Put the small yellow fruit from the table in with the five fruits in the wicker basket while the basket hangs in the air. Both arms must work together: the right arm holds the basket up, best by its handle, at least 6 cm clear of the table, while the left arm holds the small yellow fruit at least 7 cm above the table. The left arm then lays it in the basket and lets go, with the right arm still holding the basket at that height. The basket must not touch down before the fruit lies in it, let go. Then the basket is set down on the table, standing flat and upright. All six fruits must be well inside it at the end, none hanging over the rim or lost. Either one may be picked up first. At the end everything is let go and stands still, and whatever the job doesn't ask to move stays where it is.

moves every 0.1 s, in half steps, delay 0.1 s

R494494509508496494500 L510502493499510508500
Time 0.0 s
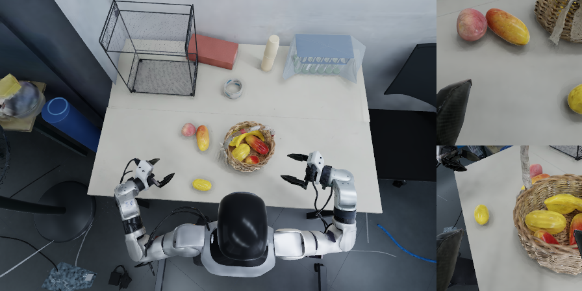C571 R554706303410529534542528586082e593706247 L452730309566539564573485434082e439716238

R490488517515492486500 L520502487496518518500
R484480532525484476491 L538506477494534535500
R480476540532480469491 L547506470494546545500
R474474549538476464490 L558512467490556553493
R472478553540476460495 L560516467490558557493
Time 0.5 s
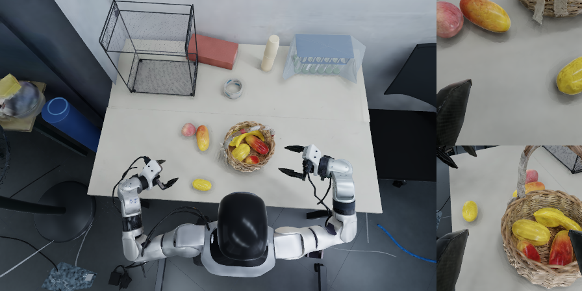C571 R550701309412535531535506593073e593701255 L458731305568555548560495420081e437711240

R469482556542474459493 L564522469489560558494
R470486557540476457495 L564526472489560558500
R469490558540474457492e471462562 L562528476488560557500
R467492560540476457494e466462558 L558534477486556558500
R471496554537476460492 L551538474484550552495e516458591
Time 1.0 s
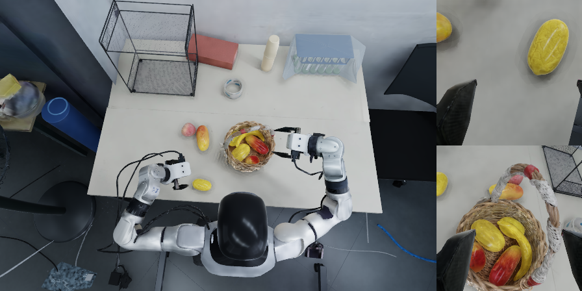C571 R542692322419551529508462592061e587693270 L474733301547587514509511401074e434697253

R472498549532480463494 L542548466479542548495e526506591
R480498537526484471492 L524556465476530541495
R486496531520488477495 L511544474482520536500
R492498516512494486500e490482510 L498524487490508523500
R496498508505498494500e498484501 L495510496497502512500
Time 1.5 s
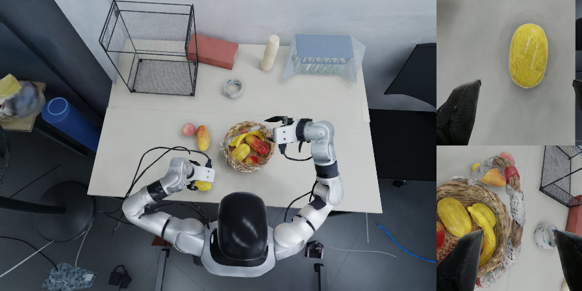C571 R537692331427561530489446583052e582688278 L483739297525597496482500402067e438696268

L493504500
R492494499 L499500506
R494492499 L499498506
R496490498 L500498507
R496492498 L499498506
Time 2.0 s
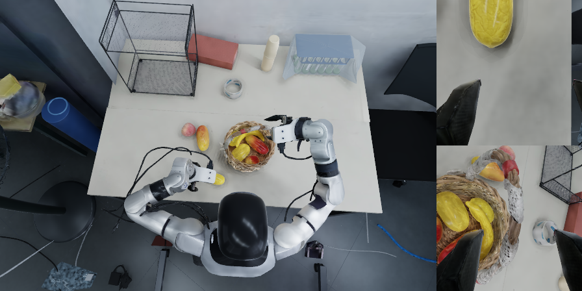C571 R538692331428562531489446583052e581687278 L482740296522597495483499401067e439696269

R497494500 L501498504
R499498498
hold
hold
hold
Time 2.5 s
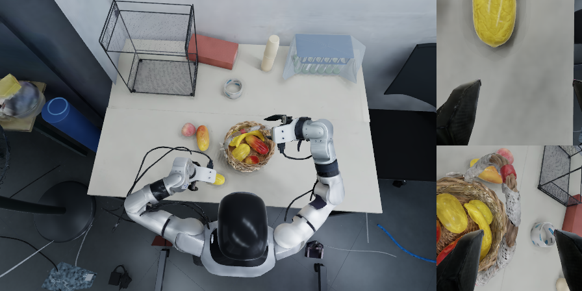C571 R537691331427562531488445583052e581687278 L482740297522597496483500401067e440697271

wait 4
R490506503 L520506507502502499500
R479514506 L542514513503504500500
R473522508500498500500 L556524518
R469528508 L553530518502500506500
R470526510 L546542515502500506500e541514544
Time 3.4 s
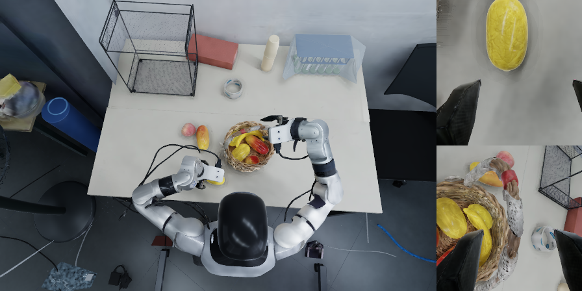C571 R533694331426561530488445583052e581688279 L491742299523597496479501402067e445700277

R471526512e494500505 L538548514504502505500e537514532
R482518509e497496502 L522538506
R485516506 L513538500
R484510505 L507534502501500502500
R482510506 L508536501
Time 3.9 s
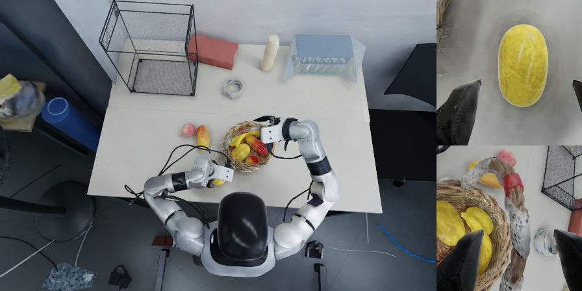C571 R530698333427562530488445583052e580689280 L497750301521598497479502402067e450703282

R484510505 L507528502504504502500
R491506504 L504520502
R494506505 L504516502
R494506505 L506516501
R492508506 L504518499
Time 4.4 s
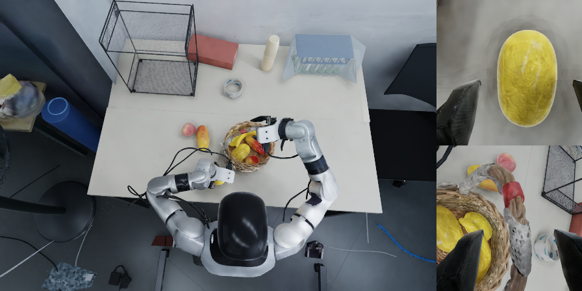C571 R527700333426561529488445583052e578689281 L498756301520598498478503403067e452706282

R492508506 L503518500
R492508506 L503516500502502499500
R496506505 L506510501
R498504504503500498460 L504504499502502499462
R500502503503500498460 L503502500502502499462
